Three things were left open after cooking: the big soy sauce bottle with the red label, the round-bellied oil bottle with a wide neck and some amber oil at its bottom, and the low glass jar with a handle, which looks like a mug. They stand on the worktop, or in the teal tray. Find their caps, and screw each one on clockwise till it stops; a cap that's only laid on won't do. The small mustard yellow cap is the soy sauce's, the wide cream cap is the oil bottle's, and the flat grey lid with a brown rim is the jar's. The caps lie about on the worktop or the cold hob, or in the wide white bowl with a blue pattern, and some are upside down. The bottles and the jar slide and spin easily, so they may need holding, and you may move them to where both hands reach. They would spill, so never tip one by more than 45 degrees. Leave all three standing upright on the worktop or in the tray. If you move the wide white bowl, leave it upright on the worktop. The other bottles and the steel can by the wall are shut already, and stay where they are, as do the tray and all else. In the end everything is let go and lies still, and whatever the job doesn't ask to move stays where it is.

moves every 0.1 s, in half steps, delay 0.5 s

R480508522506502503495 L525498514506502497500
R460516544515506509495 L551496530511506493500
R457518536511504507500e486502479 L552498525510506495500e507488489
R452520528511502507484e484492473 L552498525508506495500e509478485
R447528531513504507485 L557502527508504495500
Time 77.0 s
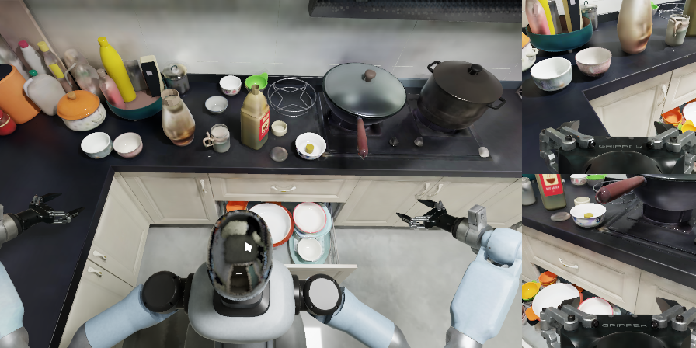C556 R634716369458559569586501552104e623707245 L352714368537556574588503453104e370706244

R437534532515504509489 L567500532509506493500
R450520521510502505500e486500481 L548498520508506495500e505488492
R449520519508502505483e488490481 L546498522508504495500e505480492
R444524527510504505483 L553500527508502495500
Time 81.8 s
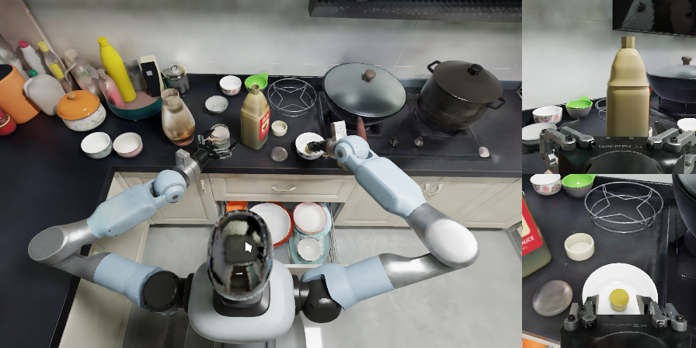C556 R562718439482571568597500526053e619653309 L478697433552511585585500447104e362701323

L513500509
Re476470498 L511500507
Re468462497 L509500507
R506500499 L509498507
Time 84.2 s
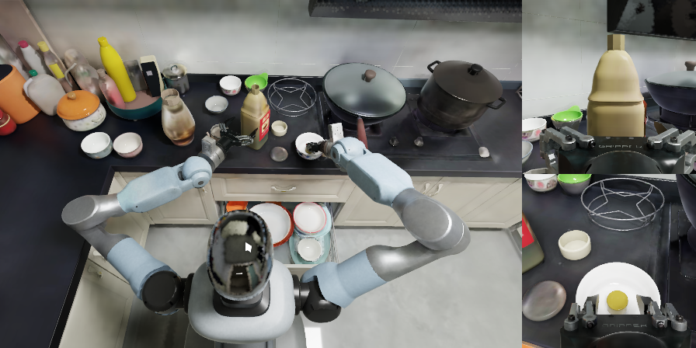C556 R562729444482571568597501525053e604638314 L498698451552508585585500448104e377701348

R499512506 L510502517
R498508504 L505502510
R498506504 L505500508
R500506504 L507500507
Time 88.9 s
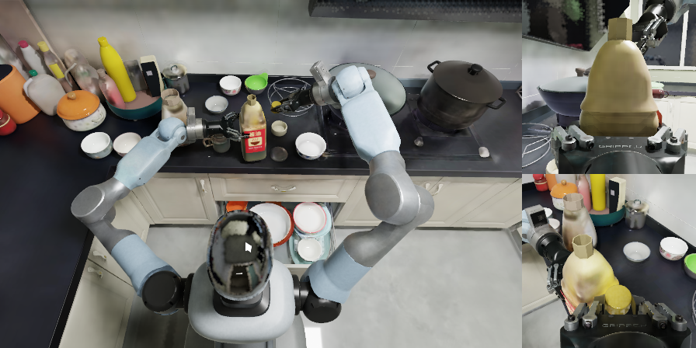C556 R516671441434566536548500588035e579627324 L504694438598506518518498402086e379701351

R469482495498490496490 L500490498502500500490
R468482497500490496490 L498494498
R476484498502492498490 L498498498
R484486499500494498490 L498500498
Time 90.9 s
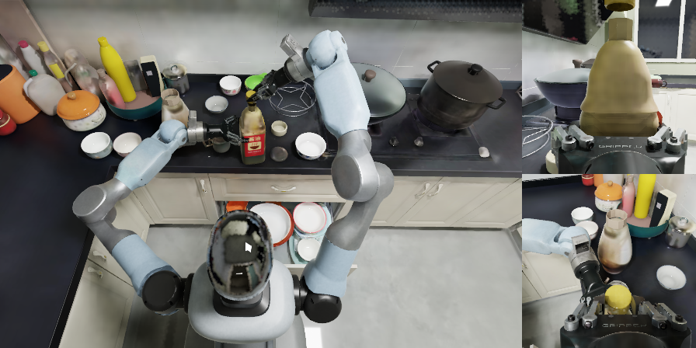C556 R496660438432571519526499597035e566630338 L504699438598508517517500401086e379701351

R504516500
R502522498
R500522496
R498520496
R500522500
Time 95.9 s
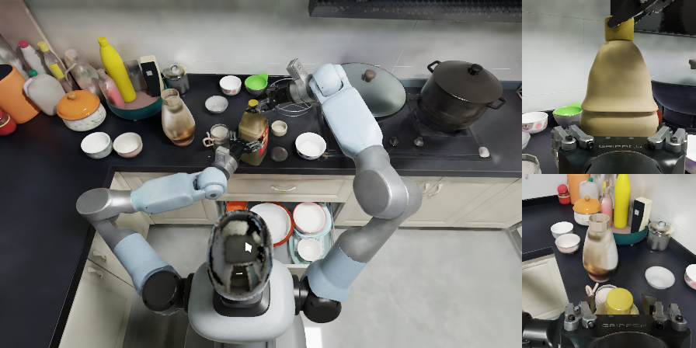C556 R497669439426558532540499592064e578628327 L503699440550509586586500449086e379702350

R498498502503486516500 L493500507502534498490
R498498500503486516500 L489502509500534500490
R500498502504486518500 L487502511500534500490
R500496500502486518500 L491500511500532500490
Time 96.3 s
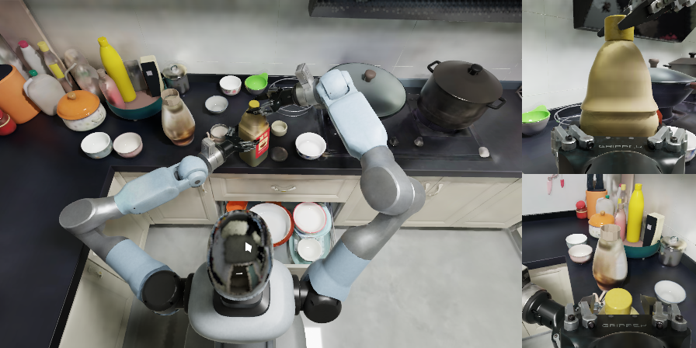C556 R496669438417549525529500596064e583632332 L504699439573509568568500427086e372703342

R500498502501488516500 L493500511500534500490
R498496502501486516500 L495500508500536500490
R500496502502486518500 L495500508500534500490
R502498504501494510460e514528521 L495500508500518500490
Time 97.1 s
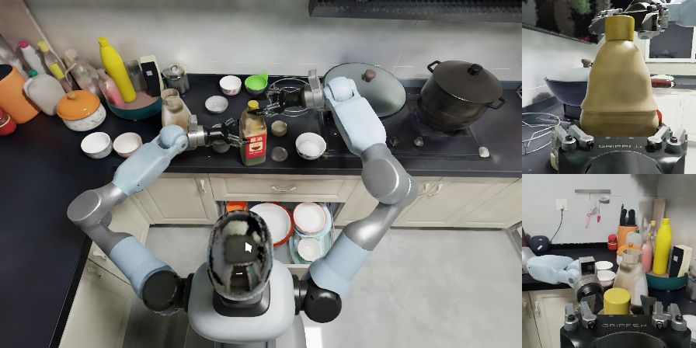C556 R496669438404527507508500600064e588643343 L504699437598508518518500402086e377702348

R498498500500500500467 L498500502
R498500500500498500467 L496500504
R498502500500512500490 L497500506502484500490
R500504502500528500490 L497500508502468500490
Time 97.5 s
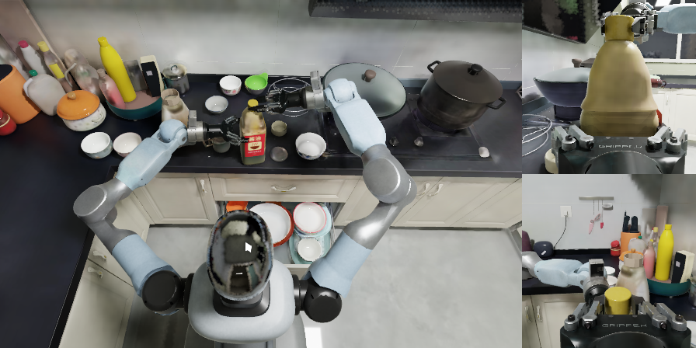C556 R496669438404526508508500600034e590646345 L504699438598508516516499401086e380702351

R499504492500530500490 L498502496500466500490
R499504490498530500490 L497500494500466500490
R497504490498530500490 L496500496500466500490
R497504490500530500490 L495500494500468500490
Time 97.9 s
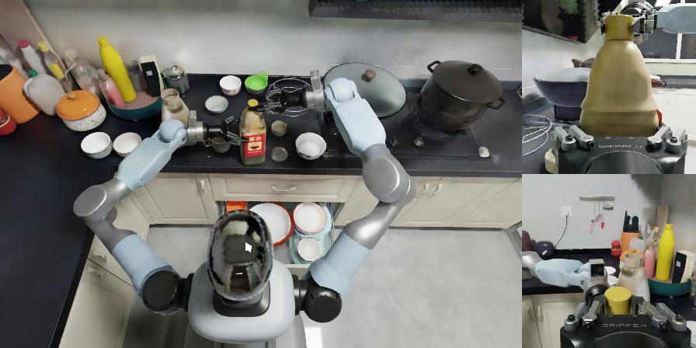C556 R496669440404526512512500599034e591645342 L504699439597508522522500402086e378702349

R499502490500530500490 L496500496500468500490
R499502492498530500490e520492452 L496500496500466500490
R499502492498530500490e516494456 L496500498500466500490
R497502492500530500490 L494500499500466500490
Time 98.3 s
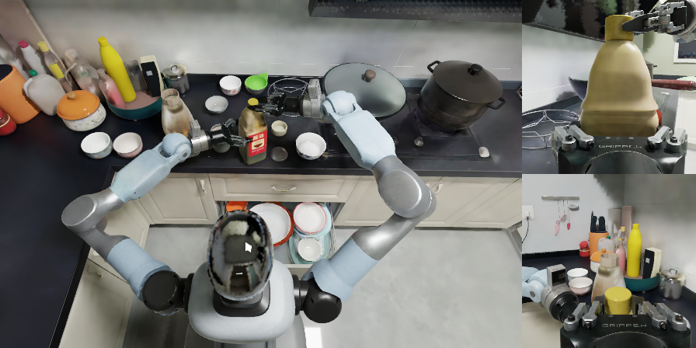C556 R496669440410526535536500593034e596640330 L503699440588508546547500412086e373703343

R497502494500532500490 L494500501502466500490
R497502494500532500466 L494500501502464500490
R497502494500530500465 L496500500500464500490
R497504494500530498466 L498500498500466500490
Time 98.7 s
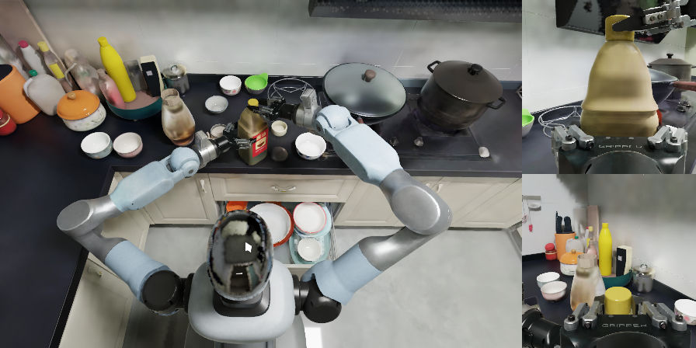C556 R497669441421526555557500582034e599636320 L503699441574509567567499426086e372703342

R498504496500532498490 L498500496500468500490
R500504496500532498490e475482492 L500500496500468500490
R499504494500518498529e494496501 L502500496500482502490
R495504494500504500530 L504500496
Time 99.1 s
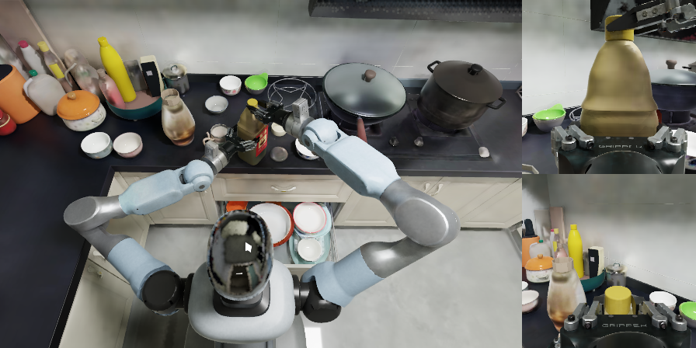C556 R498669441436525573575501566035e597632313 L501699442553508584585499447086e377703348

R496504496500498500526
R500502498500498500510
hold
hold
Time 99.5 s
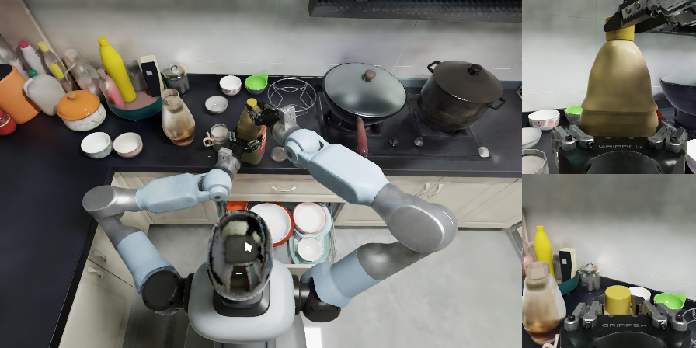C556 R498668441453526584587500549037e592629311 L500699442534509594594500466086e385703356

hold
hold
hold
hold
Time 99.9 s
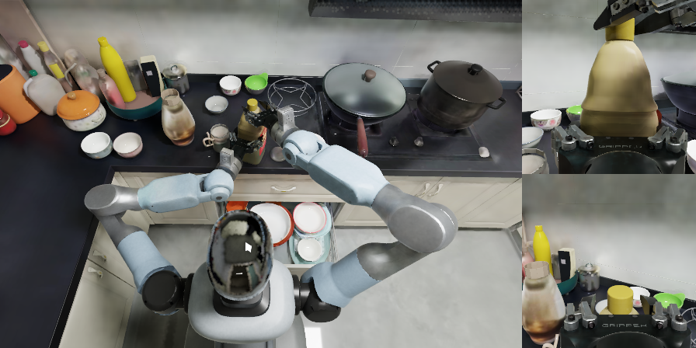C556 R498669441452526584587500550063e594629309 L501699442534509594594500466086e386702357

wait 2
R512486477
R526472456500502500500
R523466460
R538486473500504500513e544526472
R561502481498508498513e554536473
R566502480496508500509
R561516489498506500516 L500480500504500498490
R562530502500506500515 L500462500508500497490
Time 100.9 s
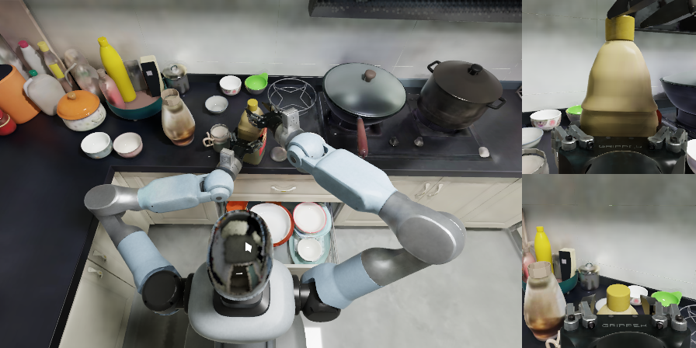C556 R501665435452526584587500550064e598631305 L501699441534509594594500466086e386702357

R559542507498506498510 L500444500512500495490
R537526505 L498444502512500495490
R528534502498506500507e518520502 L495430514511498493490
R532550499498510500507 L492416527511498493490
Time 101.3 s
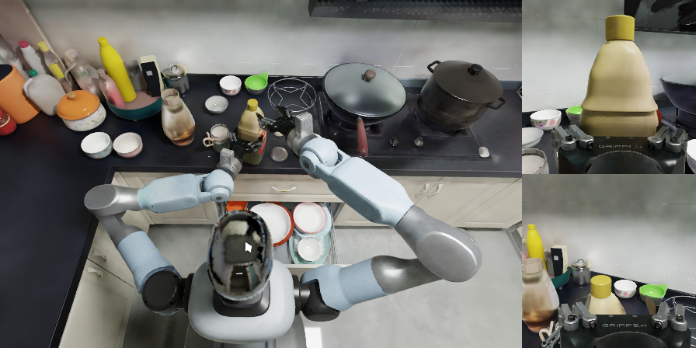C556 R516668432457528586589500545083e607637299 L501699441534509593594500465086e386702357

R536564499498512500505 L491406533511498493490
R522544498498508500500 L490422523509496493490
R512548497498510498500 L489442535509496493490
R510558499498516498500 L491454553508498495490
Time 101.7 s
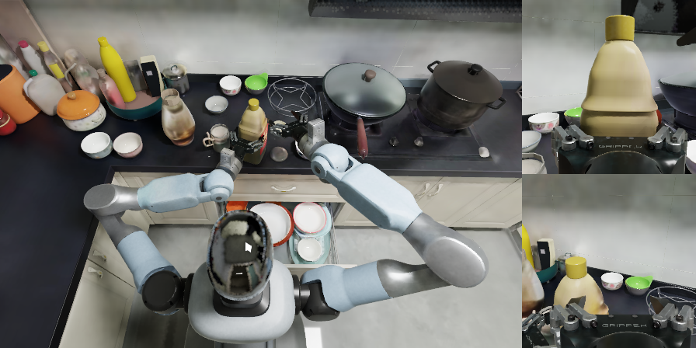C556 R524673433460529587591500541091e612641298 L502697441535508593593501464086e386701357

R505580493496518498500e489494537 L482456568508496495490
R503554494498512500500e495500529 L480460550508496495490
R491554491496512500500 L484458548508496495490
R492560495496520498500 L489462555508498495490
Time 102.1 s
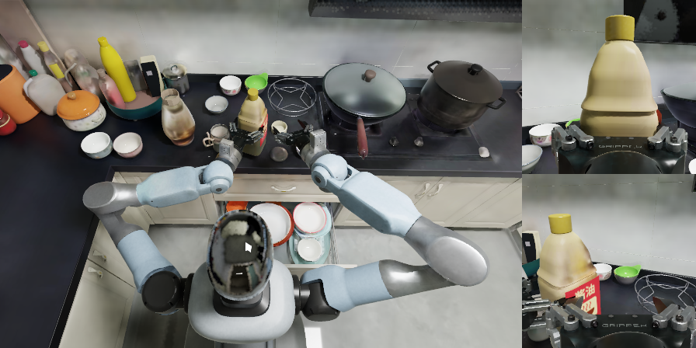C556 R529683433468529590594500534096e613644299 L502689446536506593593501464086e387699358

R483576489494520497500 L484462568508496495490
R487550493498512498500 L480462548508496495490
R485550489496512498500e463492557 L484464548508496495490
R487560489496522500500e445490577 L489464555508498495490
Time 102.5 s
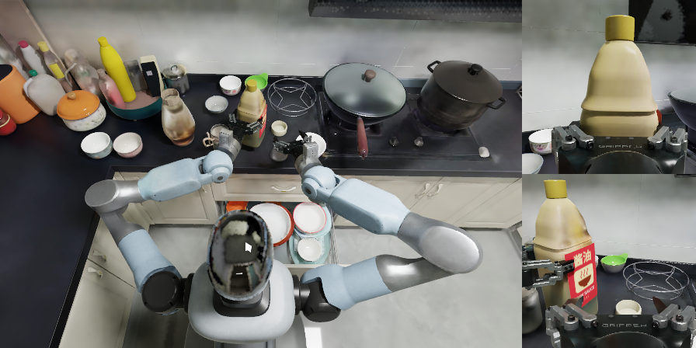C556 R531697432481531593598501520096e608641307 L501688458536506593593501464086e389699359

R476574484494522499500 L484464568506498495490
R481550488496512498500 L480462548506496495490
R483546485496512500500e465516563 L481460552508496495490
R488558481496520500500e455526580 L490458563508498495490
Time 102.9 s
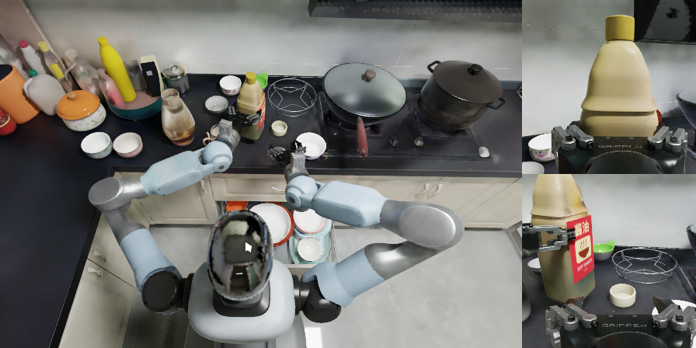C556 R530707431492533594600500508096e599636318 L499688466536505593593501464086e390699361

R480564478494518501500 L484460568508496495490
R484544483496514500500 L476470570508496495490
R491530489498510500500 L480478570508496495490
R495520492498506500500e491520529 L482478552508496495490
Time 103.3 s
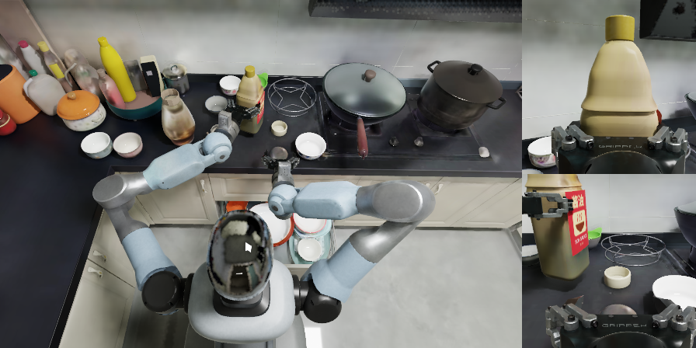C556 R527721428507536593600500492096e586636334 L499689478536506593593501464086e394699363

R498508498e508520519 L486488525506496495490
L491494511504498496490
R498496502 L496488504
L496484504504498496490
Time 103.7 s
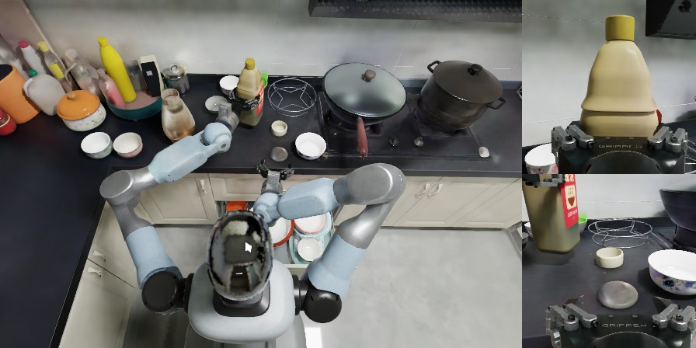C556 R525729425515538591599500484096e579639344 L497691490536506593593501464086e397699366

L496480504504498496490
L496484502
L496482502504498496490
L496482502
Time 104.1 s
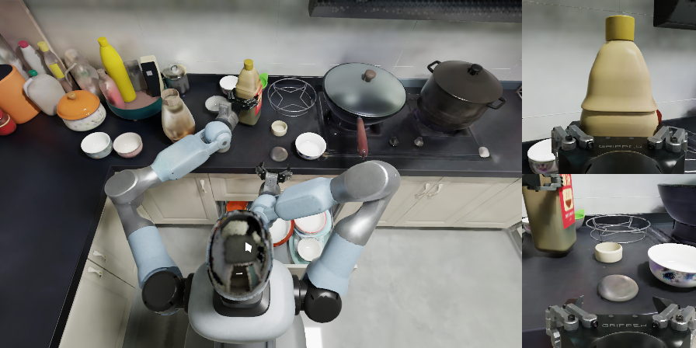C556 R524731424516539591599500483096e578641346 L496697493535508593594501465086e399700367

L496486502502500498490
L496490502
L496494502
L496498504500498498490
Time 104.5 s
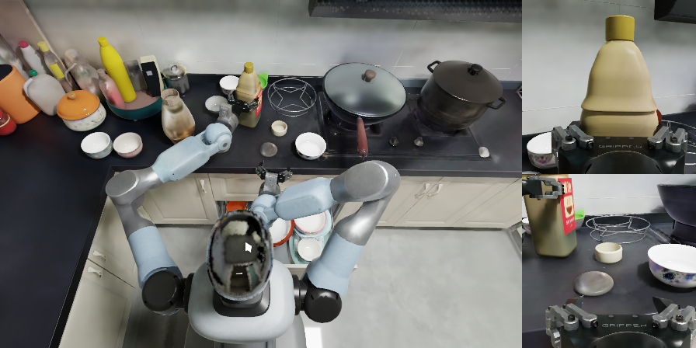C556 R524730424516539591598500483096e578641346 L496699493535508593594501465086e399701367

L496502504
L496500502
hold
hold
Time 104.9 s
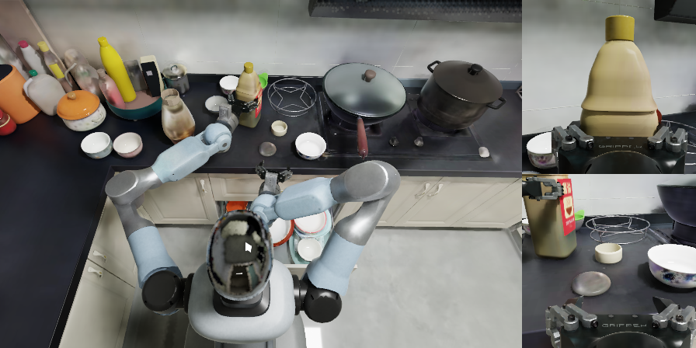C556 R524730424516539591598500483096e578641346 L496699493535508593594500465086e399702367

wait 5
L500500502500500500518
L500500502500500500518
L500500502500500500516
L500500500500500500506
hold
